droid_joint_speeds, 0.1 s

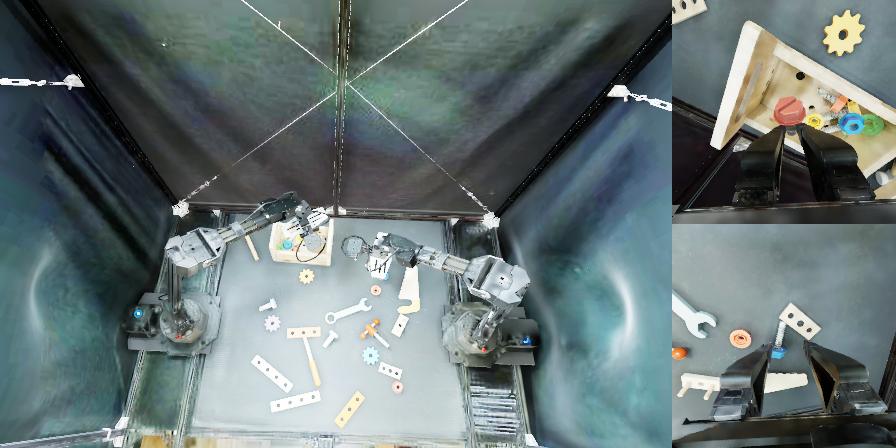R joints -34 9 21 0 55 -23, 212 -152 70, 6 7 -100, 98 -18 5, 37. L joints 41 24 -8 -7 67 105, 303 80 99, -1 -17 -98, -46 88 -15, 10. Camera -213 -5 1246, 44 0 -90, 3 -100 2

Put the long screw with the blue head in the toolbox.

[0.00, 0.08, 0.01, 0.02, -0.01, 0.38, 0.38, 0.00, 0.00, 0.00, 0.00, 0.00, 0.00, 1.00]
